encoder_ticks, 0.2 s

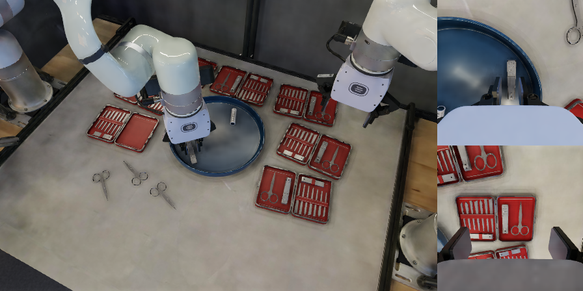R joints -15 -25 -20 25 -13 48 72, 177 -286 128, 1 0 -100, -9 -100 0, 89. L joints 0 22 1 60 0 36 -127, 11 29 42, 1 -1 -100, -64 77 -1, 25. Camera -358 -215 703, 50 23 -83, 40 -91 -1
1876,1759,1825,2328,1898,2596,2871,89,2046,2294,2055,2734,2047,2455,601,25

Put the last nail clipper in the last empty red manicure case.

1876,1759,1825,2328,1898,2596,2871,89,2046,2313,2056,2732,2045,2439,602,25
